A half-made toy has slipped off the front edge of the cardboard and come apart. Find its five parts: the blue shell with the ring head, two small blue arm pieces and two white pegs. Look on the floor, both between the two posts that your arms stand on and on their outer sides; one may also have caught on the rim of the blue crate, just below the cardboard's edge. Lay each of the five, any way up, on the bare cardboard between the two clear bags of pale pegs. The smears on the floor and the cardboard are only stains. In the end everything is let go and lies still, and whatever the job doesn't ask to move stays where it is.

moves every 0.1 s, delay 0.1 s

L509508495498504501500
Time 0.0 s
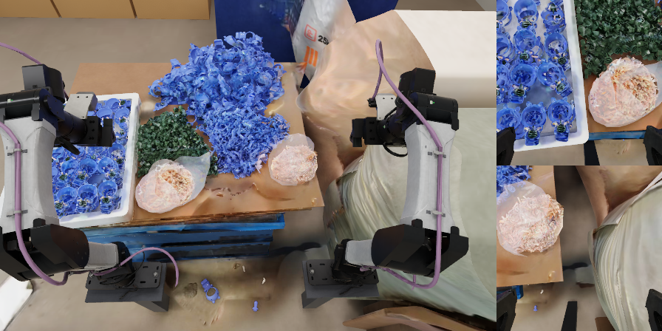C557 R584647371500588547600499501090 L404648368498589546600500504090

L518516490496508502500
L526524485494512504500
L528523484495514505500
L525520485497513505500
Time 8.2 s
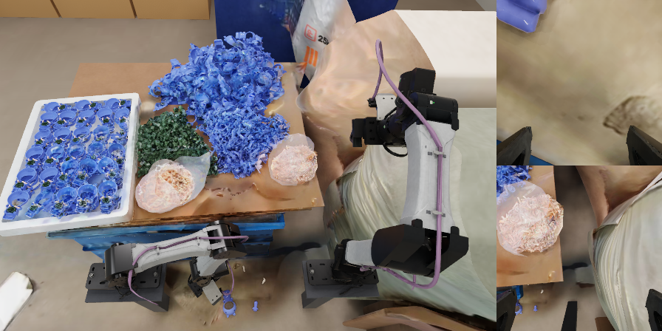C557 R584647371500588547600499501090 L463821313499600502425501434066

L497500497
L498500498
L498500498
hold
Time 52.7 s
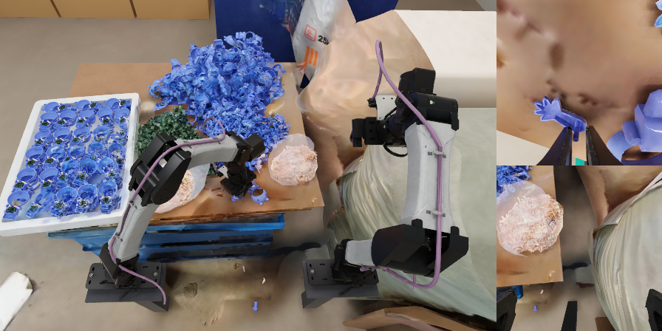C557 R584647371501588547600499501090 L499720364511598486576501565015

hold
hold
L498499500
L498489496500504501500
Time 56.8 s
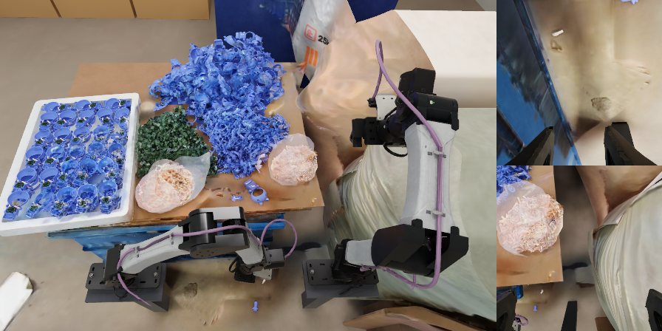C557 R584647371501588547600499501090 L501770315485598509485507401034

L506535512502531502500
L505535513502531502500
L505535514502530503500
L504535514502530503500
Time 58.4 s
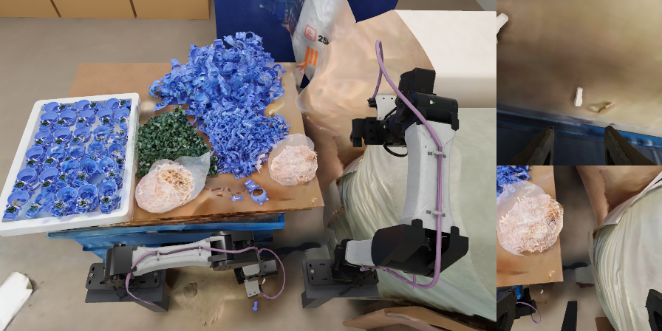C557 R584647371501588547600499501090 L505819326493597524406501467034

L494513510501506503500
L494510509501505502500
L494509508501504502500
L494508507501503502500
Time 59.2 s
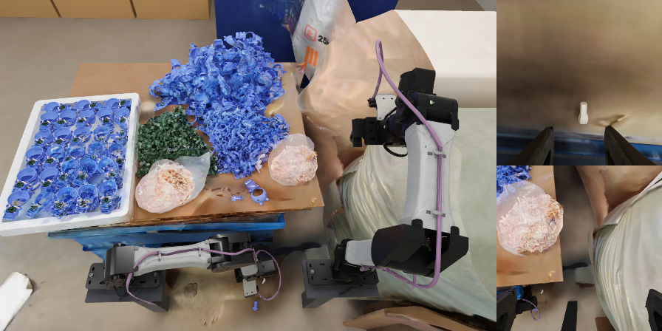C557 R584647371501588547600499501090 L505826328494596526403501476034

L493501505
L494500505
L494500505
L494500505
L494500505
L494500505
L494500505
L494500505
L494500504
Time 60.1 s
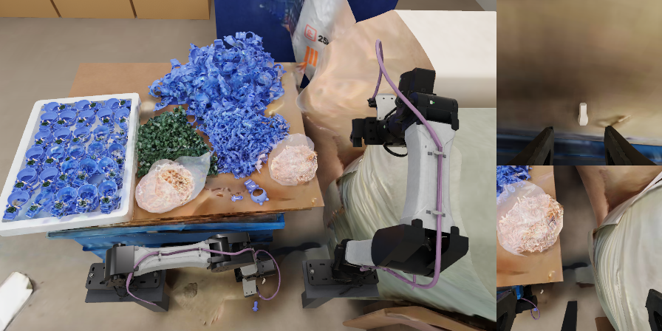C557 R584647371501588547600499501090 L505826329494596526403500477034

L495500502
L496501500
L496501499
L496501499
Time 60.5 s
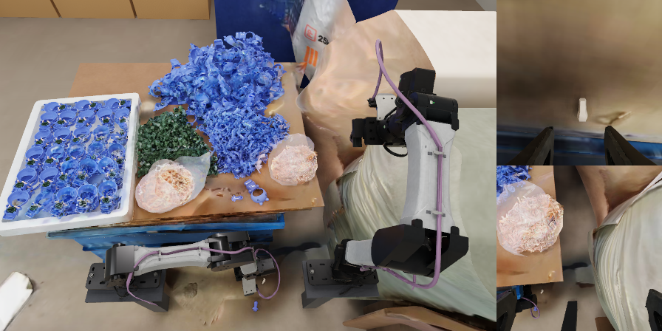C557 R584647371501588547600499501090 L504826330494596527403500476034

L496501499
L496501499
L496501499
L496501499
L497501499
L497500499
L498500499
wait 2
L498504503
L498509506
L498509506
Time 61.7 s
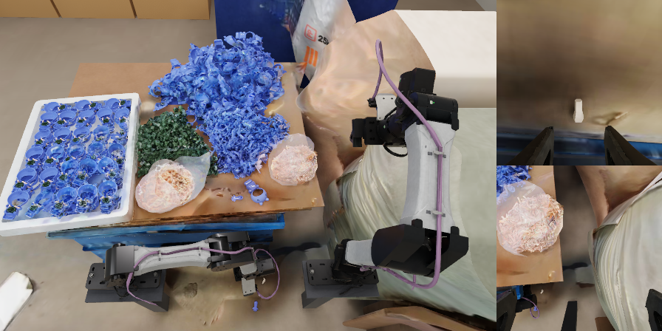C557 R584647371501588547600499501090 L503827330493596527403499476034

L500509507
L501506507
L504506507
L504505507
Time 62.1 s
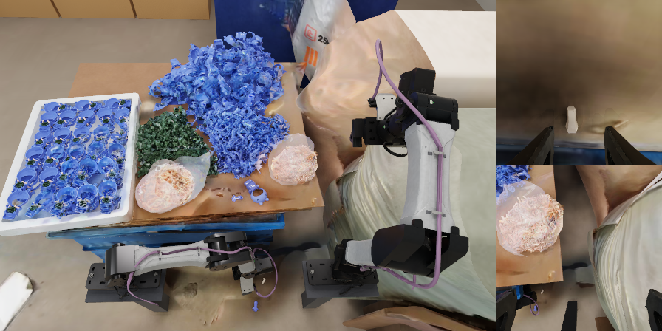C557 R584647371501588547600499501090 L502831332492596526403499476034

L503506505
L503506504
L502507503
L502505503
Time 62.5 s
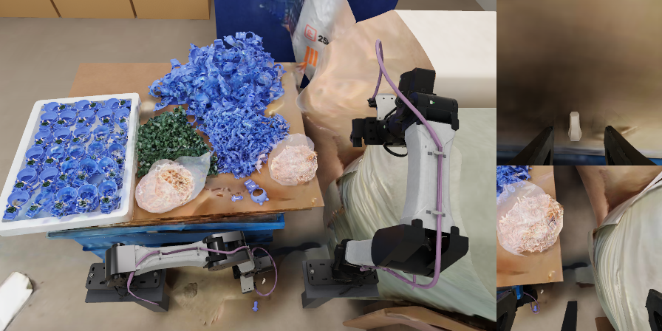C557 R584647371501588547600499501090 L502833333493596527403499476034

L502503502
L502501502
hold
hold
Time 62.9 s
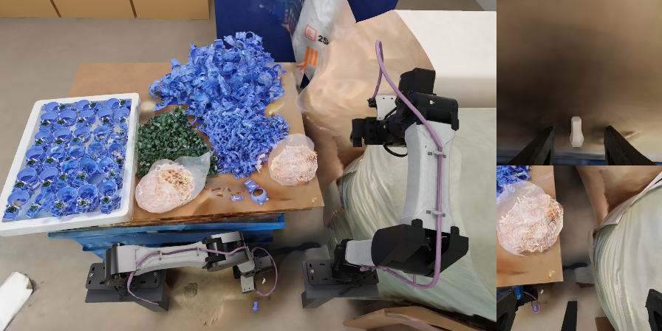C557 R584647371501588547600499501090 L502834333492596527403499477034

hold
hold
L501501501500500499495
L500501500500500500495
L500501500500500500494
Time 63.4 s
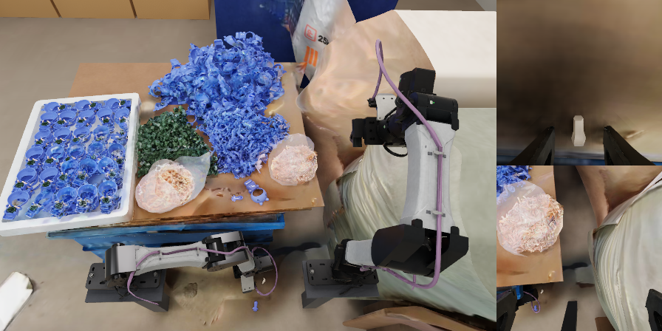C557 R584647371501588547600499501090 L503834334493596527403499477032

L500500500500500500494
L499500499500500500494
L498500499500500500494
L498500499500500500494
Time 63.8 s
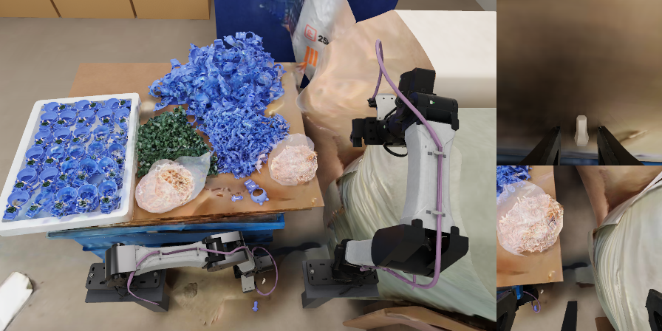C557 R584647371501588547600499501090 L503834334493596527403499477024

L498501499500500500494
L497501499500500501494
L498501499500500501494
L498501498499500501494
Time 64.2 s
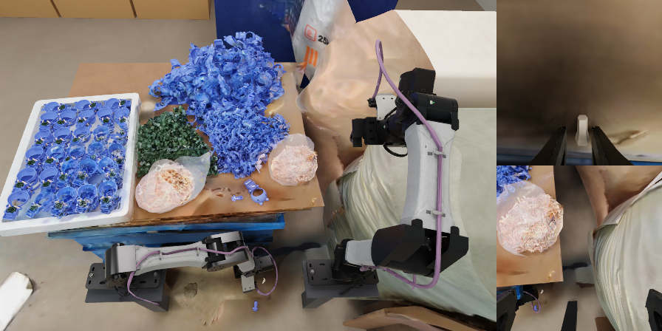C557 R584647371501588547600499501090 L503834334493596527403500476016

L498500498499500500494
L498500498499500500495
L497501498499500500495
L498501498499500500495
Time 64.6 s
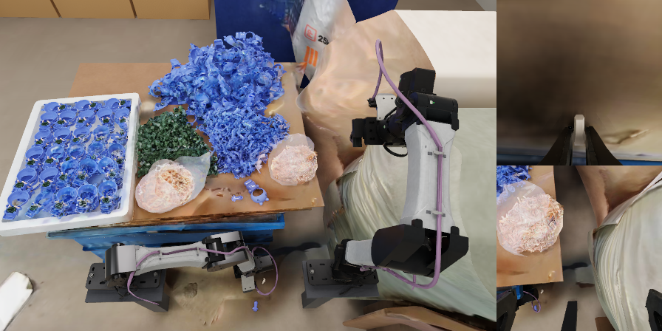C557 R584647371501588547600499501090 L503834334493596527403499476008

L498500498499500500495
L498501498499500500495
L498500498499500500507
L498500498
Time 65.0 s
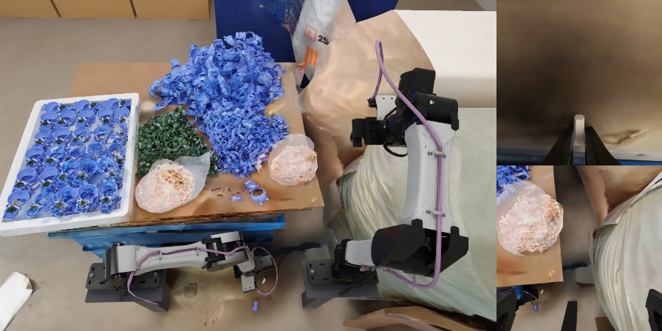C557 R584647371501588547600499501090 L503834334493596527403499477008

L498500498
L498501498
L498501498
L498500498
L498500498
L498501498
L498500498
L498500498
L498500498
L498501498
L498501498
L498500498
L499489494
L501478491
L504459484498498501500
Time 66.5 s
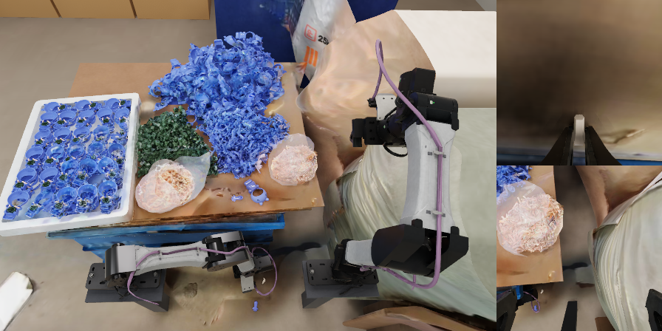C557 R584647371501588547600499501090 L500834333491596527403497477008

L522440482498495497500
L539424480498493492500
L545439487499494490500
L537441486498492491500
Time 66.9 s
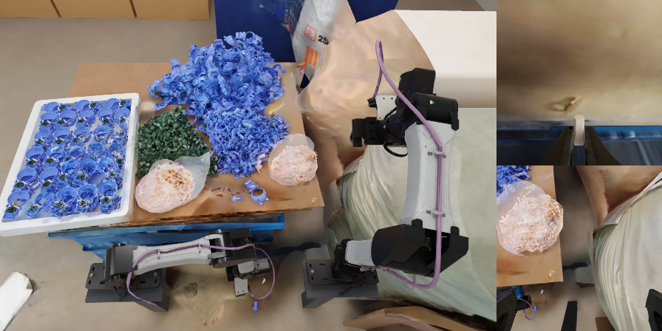C557 R584647371501588547600499501090 L496819327484596524404490474008

L521442483497490495500
L506432477496489499500
L512423477496488498500
L519418480496488496500
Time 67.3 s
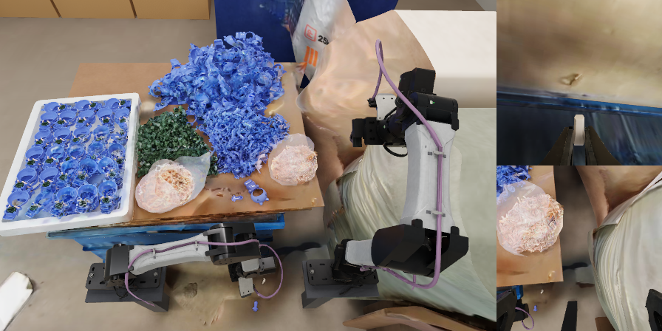C557 R584647371501588547600499501090 L498802323483596521406491467008

L517417485495487496500
L510419487495487497500
L502421489495486499500
L498421491495486500500
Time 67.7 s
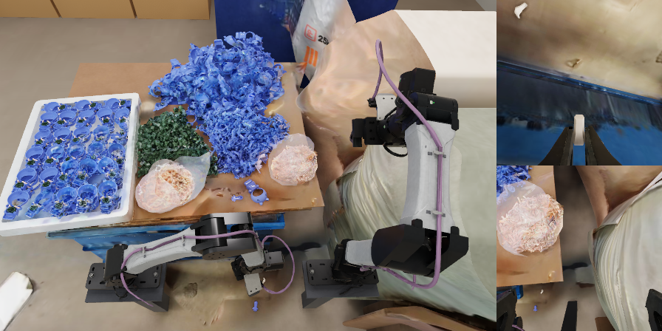C557 R584647371501588547600499501090 L502779320485597516410493458008

L495421495495486500500
L493420499496486500500
L489421506496485500500
L486422509497485501500
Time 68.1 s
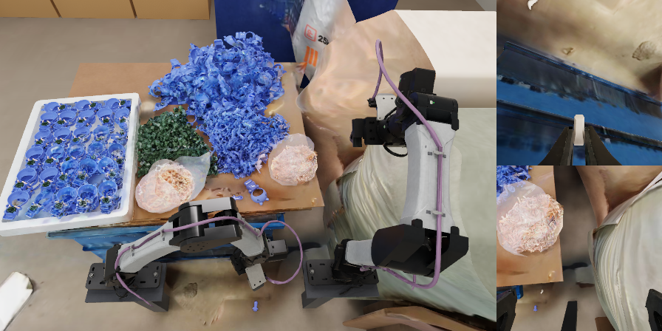C557 R584647371501588547600499501090 L501756320484598512415493447008

L483424515497485501500
L481426518498485502500
L480429525499485502500
L482431530500485502500
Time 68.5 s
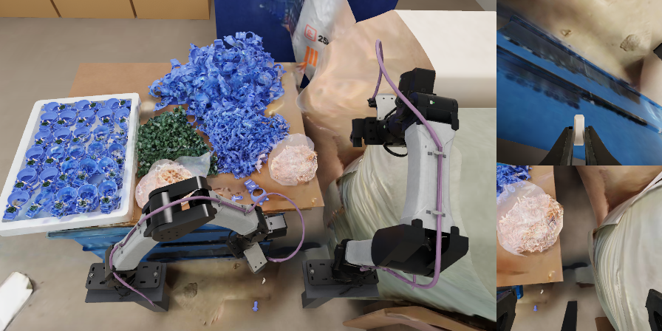C557 R584647371501588547600499501090 L497735327483598508424492436008

L485435538501485500500
L484438544503486500500
L484450544504488501500
L486460541504490502500
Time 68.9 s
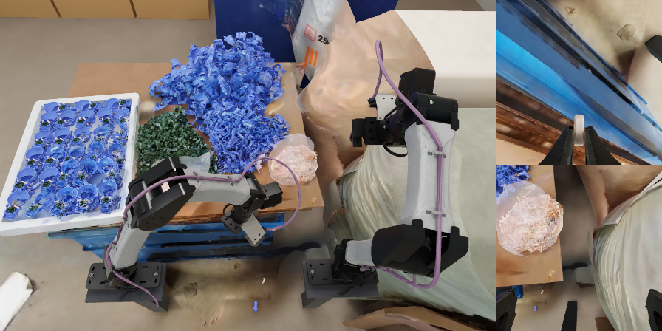C557 R584647371501588547600499501090 L493719341481598506436492423008

L488468538504492502500
L492476525503495501500
L491486526503496502500
L490494530503496503500
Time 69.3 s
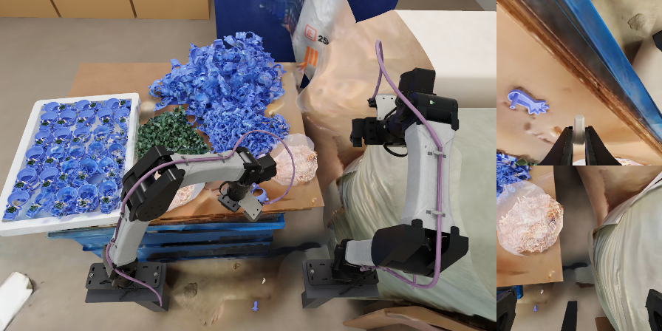C557 R584647371501588547600499501090 L490711354480598508445495417008

L491496538504495503500
L493495532504495501500
L492499530504496501500
L493503527503497501500
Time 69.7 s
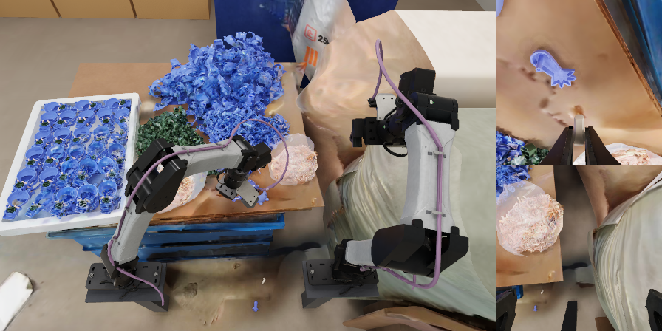C557 R584647371501588547600499501090 L486712365477597508451496413008

L495507528504497501500
L495507528504497501500
L499501520504499500500
L502500515504500499500
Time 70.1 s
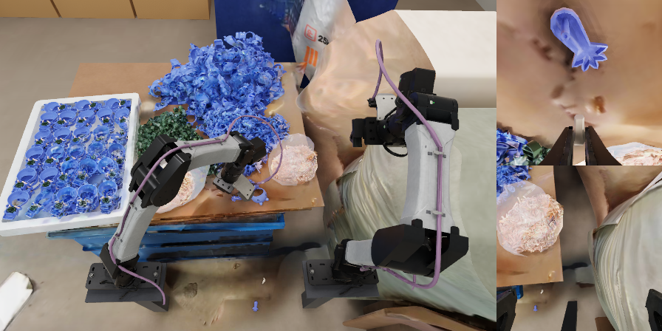C557 R584647371501588547600499501090 L483716372473596508455495411008

L503501511504501498500
L502504510503500498500
L500506510503500499500
L499507508
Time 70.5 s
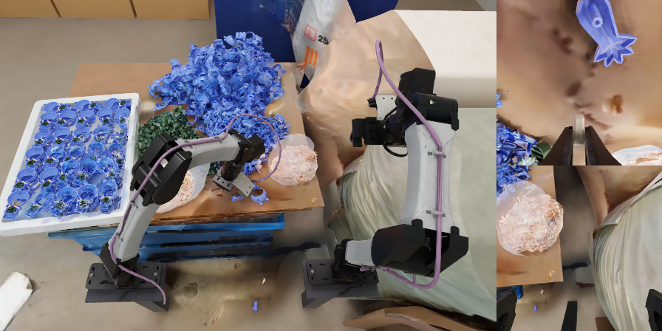C557 R584647371501588547600499501090 L483718375474596510455497411008

L499507506
L499507505
L498507505
L498505504
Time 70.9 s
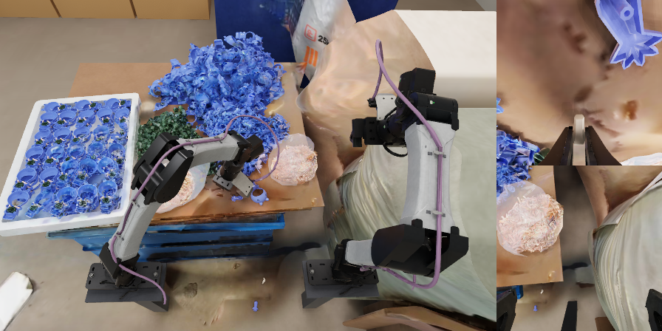C557 R584647371501588547600499501090 L482720376474596511455498411008

L499502503
hold
hold
hold
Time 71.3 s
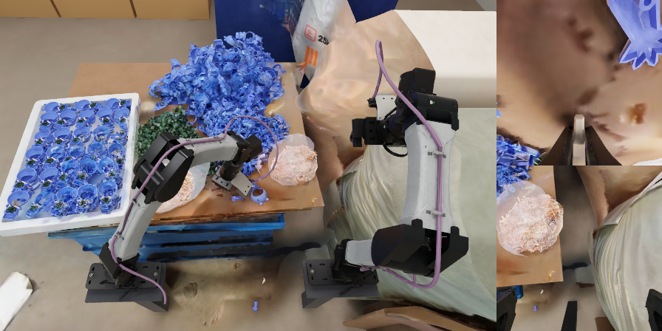C557 R584647371501588547600499501090 L482721377475596511455498411008

R492508495498496499500 L500499500501500500517
R483517491496492497500 L501499500501500500517
R475526485494487496500 L500499500501500500511
R472529483494485495500
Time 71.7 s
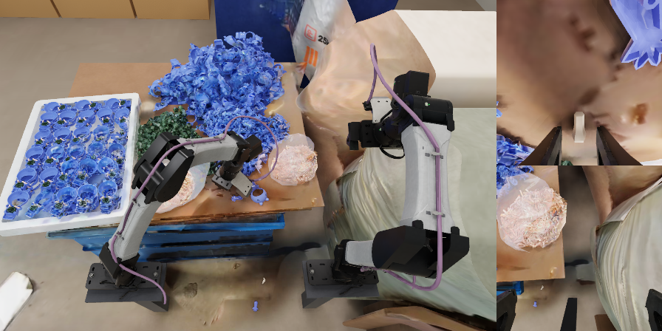C557 R581650370499590544600499505090 L482721377474596511455498411024

R477525485495487495500
R478525486496487495488
R478526486496486494488
R477527485496486494494 L501498499
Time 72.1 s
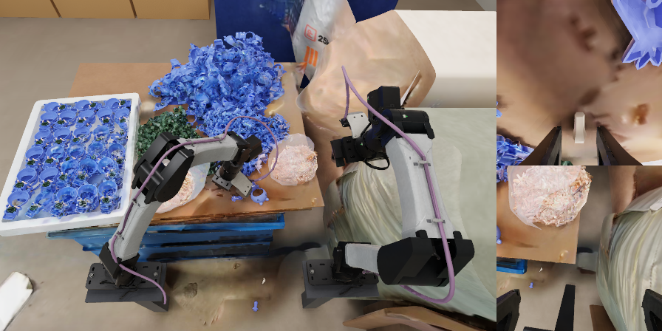C557 R571660364495593536598497521082 L482721377474596511455499411024

R477528484496485494488 L503489498
R477529484496485495488 L505480498
R479528485496486495493 L506472498500499499500
R478529485496486495488 L504459497499498496500
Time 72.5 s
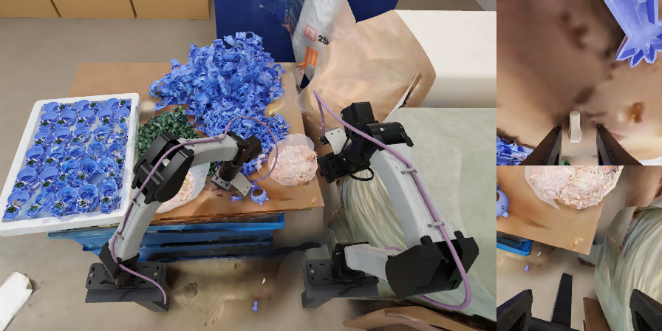C557 R562669358494596528592495538067 L481721377473596510455497411024

R478529485497485495488 L501450495499497492500
R479529485497486495494 L497445491498497491500
R481528485497487495488 L488445489498496488500
R481527486498487495488 L478450488498494487500
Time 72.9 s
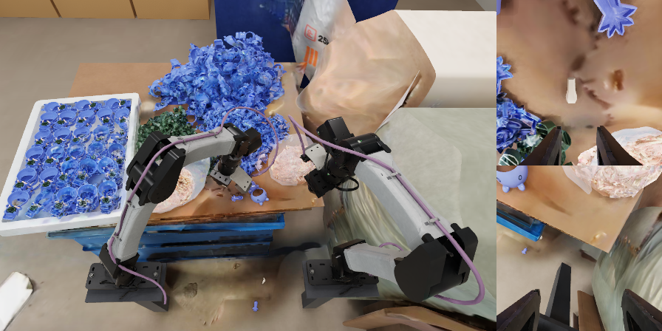C557 R554679353494597521584494554053 L481711376477597509456498410024

R480529485497487496493 L470457486497494487500
R480530484497487496500 L467463486498494488513
R481531485497487495500 L468468488499494488513
R481532485496487495500 L467471489500494489507
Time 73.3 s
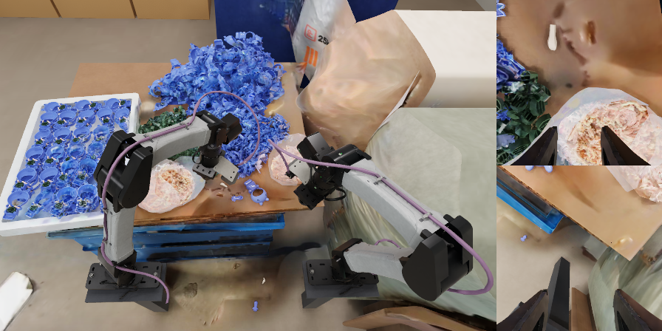C557 R547688347494598517573493568045 L470699373486599506464501407033

R481533485496487495500 L467474496501493489514
R482533485497487496500 L466476501502493490514
R482532484497486496500 L466478504503493491508
R488522490499491497500 L479484502502497493500
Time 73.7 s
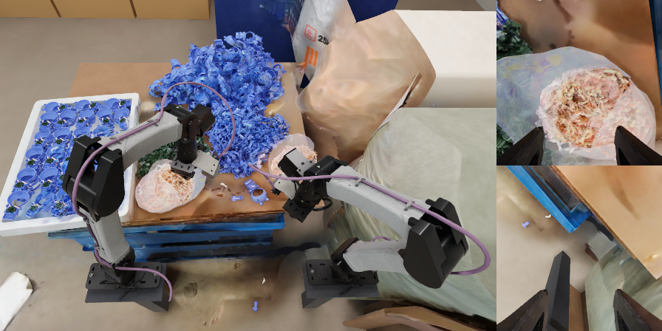C557 R540698342496599511560494580045 L456693373492600505474503404049

R488522490499490497500 L479484503503497493514
R487525488499489497500 L475485504503496493514
R486531483497486495500 L467483505504494492507
R485536480496484495500 L463481507506492493513
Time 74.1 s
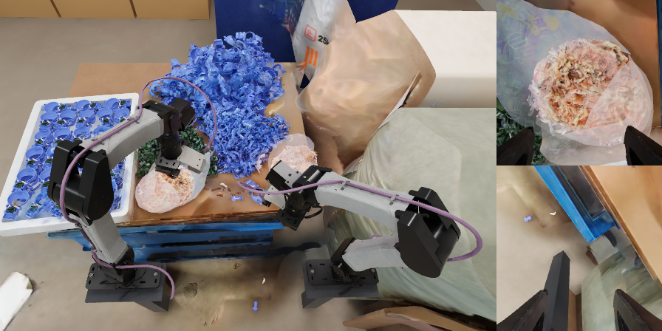C557 R535705338497600509549494587045 L446691374495600505481504402062

R484536480497483496500 L466482506507493493513
R486532482498484497500 L475484505507495494508
R486533481498484497500 L480486505507496494514
R486535481498483497500 L484487506507497494514
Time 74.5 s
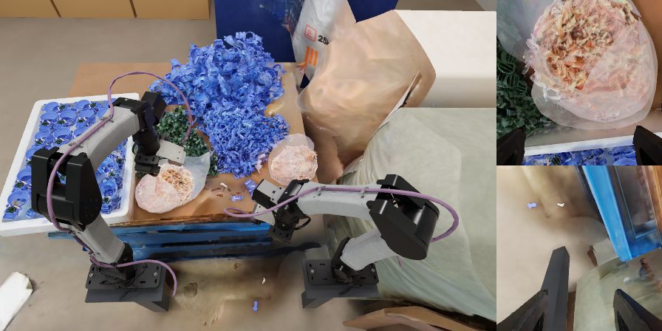C557 R530716332500600505534495594045 L433688376497600508492508401078

R488533482498484497500 L487488505507498495508
R490534481498483498500 L494489504506499495500
R489535481498482498500 L501490503505501496500
R491533482497483498500 L505491503505501496500
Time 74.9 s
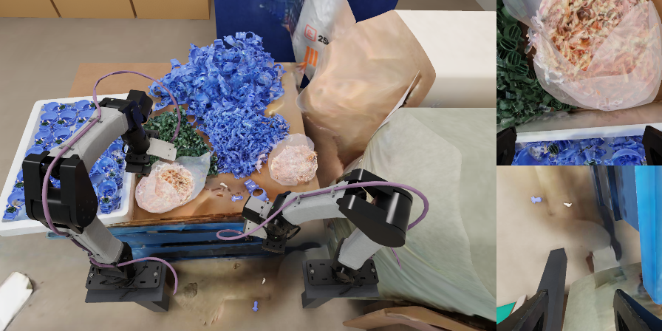C557 R525726326502600504517496598045 L427687376498599511496511401088

R492535482497482498500 L506491502505501496500
R492537482497481499500 L505491502504501496500
R494534483498483498500 L505490502504501496500
R495536483498482498500 L505490502504501497500
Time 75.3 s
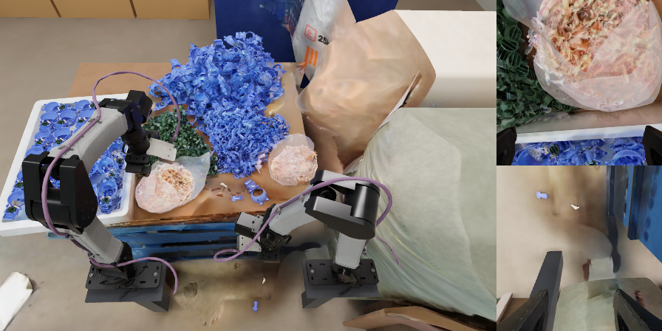C557 R521738321504600502499498600045 L427687376498599511495511401088

R495537484498481499500 L505490502504501497500
R496534486498482499500 L505490503504501497500
R496536486498481499500 L505490503504501497500
R493538487498480500500 L505490503504501497500
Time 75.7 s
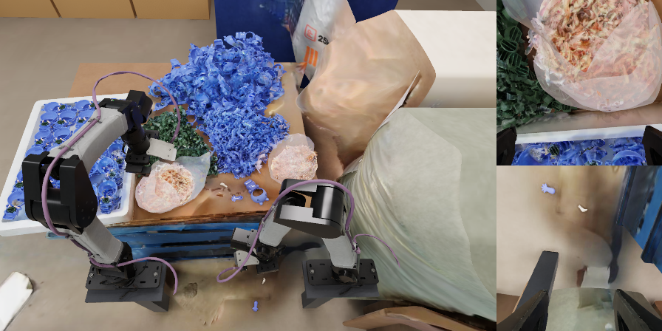C557 R520749317506600501481500598045 L427687376498599511495511401088

R493534488498482500500 L505490503504501497500
R494536488498481501500 L505490503504501497500
R494538488498480501500 L505490503504500497500
R497536489498482500500 L504492503504500497500
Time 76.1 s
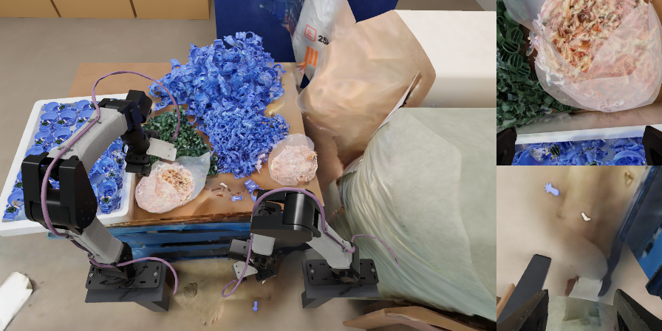C557 R518760314506600502464501593045 L428686376499599512495512401088

R500538489498481500500 L503495503503500498500
R500539489498480500500 L502497503
R502537489498481500500 L501498502
R504539488498480499500 L501498502
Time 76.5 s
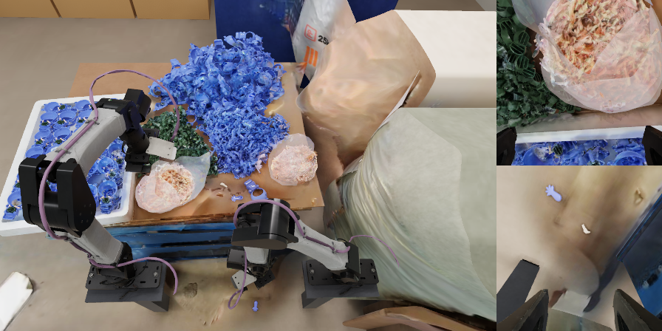C557 R516773311505600502448501586045 L428685377501599514495514401088

R505539487498479499500 L501498502
R506536488498481499500 L501498502
R509538488498480499500 L501498502
R508540488498479499500 L501498502
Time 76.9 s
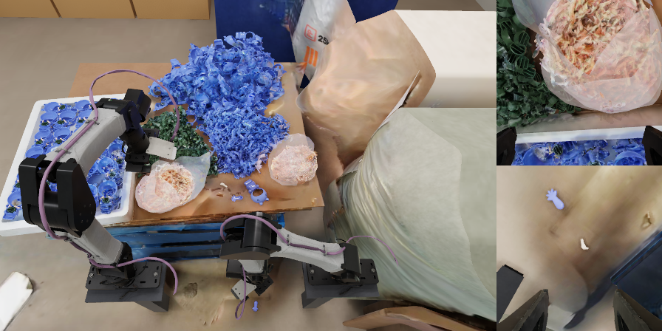C557 R515785308503600502433500574045 L428685377501599514495514401088

R511538489498481498500 L501498502
R513539488498481497500 L501498501
R514539488498480498500
R513538488498481498500
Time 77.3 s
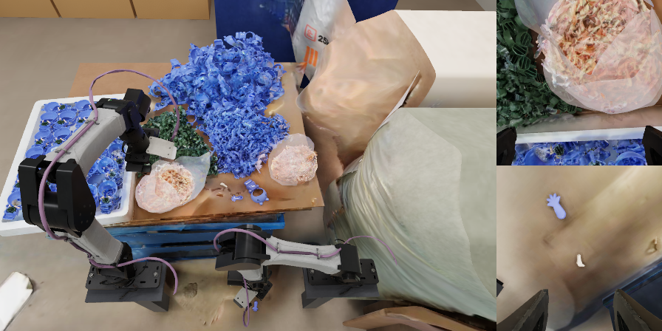C557 R514797306501600503421499561045 L428685377501599515495515401088

R518540488498481497500
R518541488498481497500
R518542489498482497500
R519530491498486496500
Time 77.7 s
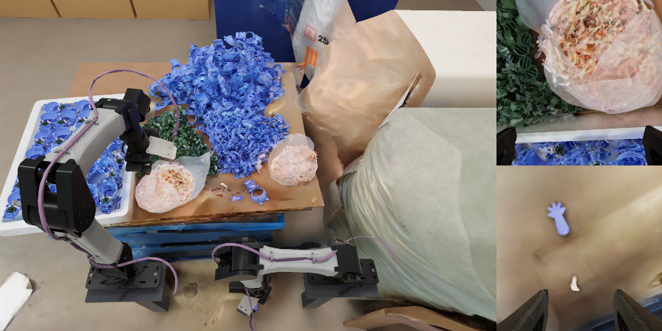C557 R514810303499600502411498546045 L428684377502599515495515401088

R519526493498489496500
R517522495499492496500
R517524495499493496500
R521521495499494495500
